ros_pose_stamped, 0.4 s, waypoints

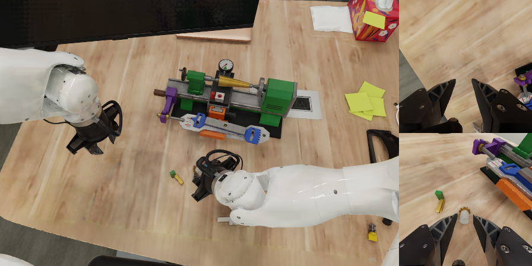R 358 12 36, 46 44 -77, 78 -61 13, 33. L 355 264 151, -1 -1 -100, 86 -50 0, 35. Camera 81 -15 802, 47 6 -88, 13 -99 0
right_pose: {position: {x: 0.3576, y: 0.0116, z: 0.0359}, orientation: {x: -0.835, y: -0.434, z: -0.325, w: 0.092}}
right_gripper: {position: 0.0325}
left_pose: {position: {x: 0.3545, y: 0.2639, z: 0.1514}, orientation: {x: 0.867, y: 0.499, z: -0.005, w: 0.002}}
left_gripper: {position: 0.0348}

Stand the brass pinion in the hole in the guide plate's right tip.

right_pose: {position: {x: 0.3582, y: 0.0135, z: 0.0257}, orientation: {x: -0.835, y: -0.435, z: -0.324, w: 0.092}}
right_gripper: {position: 0.0326}
left_pose: {position: {x: 0.3545, y: 0.2639, z: 0.1514}, orientation: {x: 0.866, y: 0.500, z: -0.005, w: 0.003}}
left_gripper: {position: 0.0353}
